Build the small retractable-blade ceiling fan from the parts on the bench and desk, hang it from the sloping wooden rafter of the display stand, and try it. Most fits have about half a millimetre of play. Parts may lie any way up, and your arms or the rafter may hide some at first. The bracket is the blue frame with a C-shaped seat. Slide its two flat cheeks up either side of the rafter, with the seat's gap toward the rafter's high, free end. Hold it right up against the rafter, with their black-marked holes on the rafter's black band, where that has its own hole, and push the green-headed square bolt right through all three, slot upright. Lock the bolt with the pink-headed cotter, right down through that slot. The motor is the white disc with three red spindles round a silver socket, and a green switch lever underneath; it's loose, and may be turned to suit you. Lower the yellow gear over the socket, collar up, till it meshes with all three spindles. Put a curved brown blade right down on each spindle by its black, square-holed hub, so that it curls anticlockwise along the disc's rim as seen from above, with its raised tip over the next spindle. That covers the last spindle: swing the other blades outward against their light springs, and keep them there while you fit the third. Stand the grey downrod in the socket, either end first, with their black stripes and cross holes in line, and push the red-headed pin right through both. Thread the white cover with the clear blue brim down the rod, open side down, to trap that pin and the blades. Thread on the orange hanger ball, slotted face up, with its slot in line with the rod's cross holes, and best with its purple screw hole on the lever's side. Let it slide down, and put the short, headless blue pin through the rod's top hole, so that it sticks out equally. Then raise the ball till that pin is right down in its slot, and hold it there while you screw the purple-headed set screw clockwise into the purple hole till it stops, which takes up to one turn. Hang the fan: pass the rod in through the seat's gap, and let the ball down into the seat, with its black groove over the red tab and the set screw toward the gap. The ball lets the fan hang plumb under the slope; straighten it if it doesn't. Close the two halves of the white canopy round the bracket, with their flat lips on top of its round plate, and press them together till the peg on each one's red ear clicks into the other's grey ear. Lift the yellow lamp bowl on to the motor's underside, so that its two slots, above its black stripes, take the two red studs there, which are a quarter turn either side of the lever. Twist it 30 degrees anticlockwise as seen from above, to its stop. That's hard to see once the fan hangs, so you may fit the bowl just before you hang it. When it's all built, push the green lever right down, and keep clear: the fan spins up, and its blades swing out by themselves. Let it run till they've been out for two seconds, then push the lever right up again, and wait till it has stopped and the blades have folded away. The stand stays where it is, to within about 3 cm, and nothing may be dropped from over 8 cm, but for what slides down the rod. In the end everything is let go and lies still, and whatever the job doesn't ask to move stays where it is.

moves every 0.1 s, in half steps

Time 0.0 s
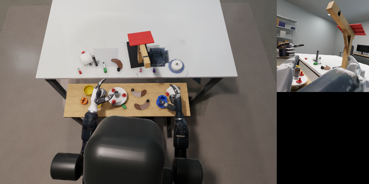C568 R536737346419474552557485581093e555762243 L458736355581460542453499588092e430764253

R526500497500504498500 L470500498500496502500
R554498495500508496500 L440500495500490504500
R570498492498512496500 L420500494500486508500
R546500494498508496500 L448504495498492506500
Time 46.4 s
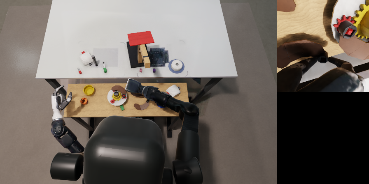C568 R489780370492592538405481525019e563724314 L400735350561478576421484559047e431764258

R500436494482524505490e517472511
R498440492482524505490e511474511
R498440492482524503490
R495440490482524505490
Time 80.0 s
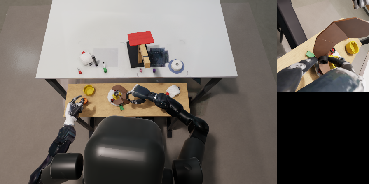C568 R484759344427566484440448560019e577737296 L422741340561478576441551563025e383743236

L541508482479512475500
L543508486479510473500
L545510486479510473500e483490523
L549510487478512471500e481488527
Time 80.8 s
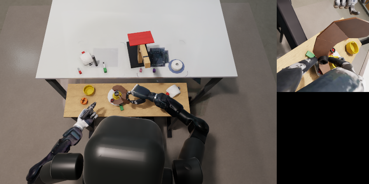C568 R484759344427566484440448560019e577737296 L440748334563477574478586545025e381743241

L560522493476510471500e508510532
L562522495476510471500
L560522499478508471500
L564526501478508471500
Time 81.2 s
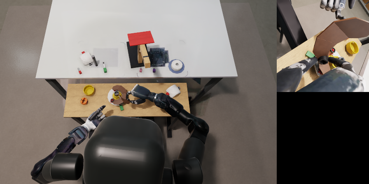C568 R484759344427566484440448560019e577737296 L452753331563476574499595531025e384746246

L568526502476510469500
L572524504476510469500e532524536
L574524506478510471500
L548514507489506483500
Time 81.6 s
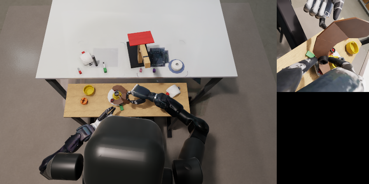C568 R484759344427566484440448560019e577737296 L465758331563476574520597515025e390751251

L543508514491506484500
L547512514487506481500
L551512513487506481500
L534506508491504488500e512506529
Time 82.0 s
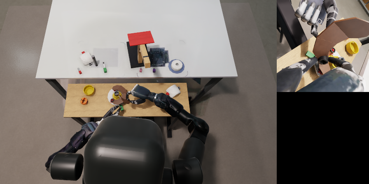C568 R484759344427566484440448560019e577737296 L473761333563475574531595506025e395753255

L527498513496504494500e504500534
L519496519498502496500
L517496523
L517496517498500498500
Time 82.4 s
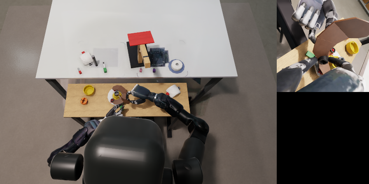C568 R484759344427566484440448560019e577737296 L476761335563474573534594504025e397754259

L515496513496502496500
L515498513
L513500513
L515498513498500498500
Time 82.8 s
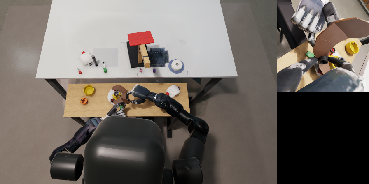C568 R484759344427566484440448560019e577737296 L479760337563474573535594503025e399755262

L510500507
L506500504
Le495496510
Le493496510
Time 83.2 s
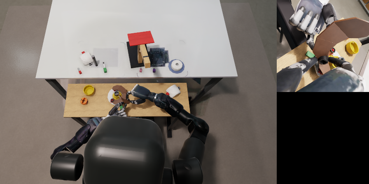C568 R484759344427566484440448560019e577737296 L480760338563475574536593502025e399755263

hold
L498500504
hold
hold
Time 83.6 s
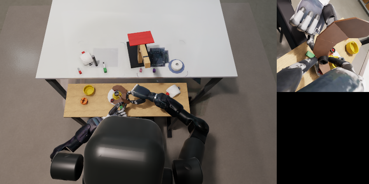C568 R484759344427566484440448560019e577737296 L480760338563475574536593502025e399755264

hold
hold
L504496506
L507494514
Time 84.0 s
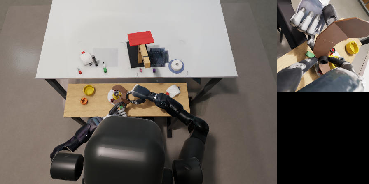C568 R484759344427566484440448560019e577737296 L480760339563475574536593502025e399754264

L507494512
L509496510
L511496509
L513496509
